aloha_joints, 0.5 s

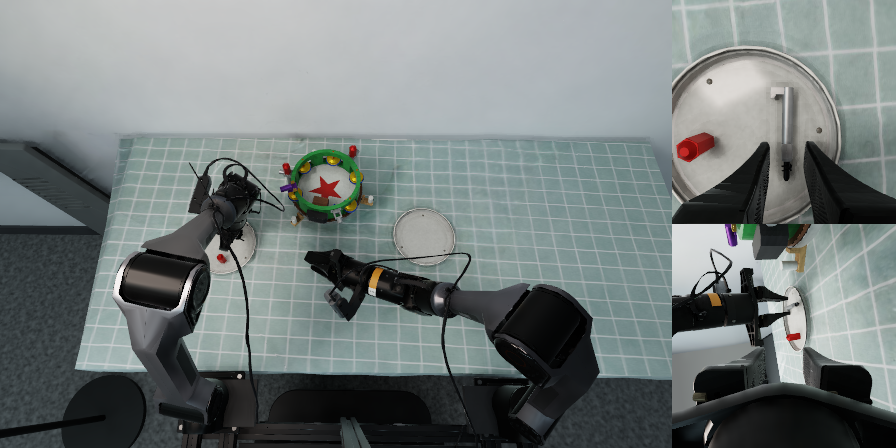R joints 46 113 -43 -27 -51 -76, 263 99 104, 36 88 -30, -17 -26 -95, 33. L joints -11 113 -68 22 52 -107, 362 307 35, 5 33 -94, 99 -14 0, 24. Camera 36 50 851, 39 1 -92, 2 -100 0
[-0.197, 1.966, -1.190, 0.390, 0.901, -1.866, 0.24, 0.805, 1.972, -0.747, -0.464, -0.882, -1.323, 0.33]

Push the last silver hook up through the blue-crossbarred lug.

[-0.200, 1.992, -1.177, 0.401, 0.867, -1.889, 0.24, 0.805, 1.975, -0.749, -0.465, -0.883, -1.323, 0.34]
